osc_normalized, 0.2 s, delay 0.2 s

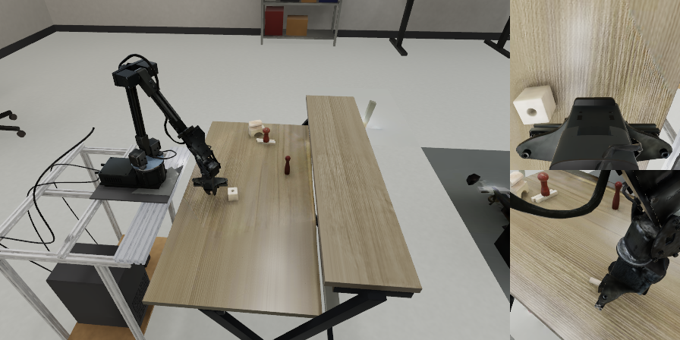R 206 -54 26, 0 17 -99, -100 -7 -1, 7. Camera 399 -737 671, -7 77 -63, 100 8 -1

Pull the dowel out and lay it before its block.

[0.001, 0.001, -0.002, 0.007, 0.006, -0.001, 1.00]
